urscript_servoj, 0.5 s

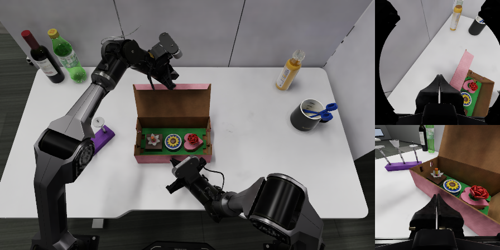R joints 62 117 -34 23 -53 -6, 260 33 59, 68 61 -42, 66 -75 -2, 0. L joints -22 125 -122 -24 62 44, 491 36 212, 32 -51 -80, -86 -51 -1, 0. Camera -7 -13 853, 45 1 -89, 2 -100 0
servoj([1.0875, 2.0482, -0.5937, 0.4086, -0.9230, -0.1126]) # right
rq_move(255) # right
servoj([-0.3833, 2.1804, -2.1362, -0.4206, 1.0839, 0.7720]) # left
rq_move(255) # left

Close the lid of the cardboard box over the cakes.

servoj([-0.3804, 2.1748, -2.0999, -0.4363, 1.0463, 0.7861]) # left
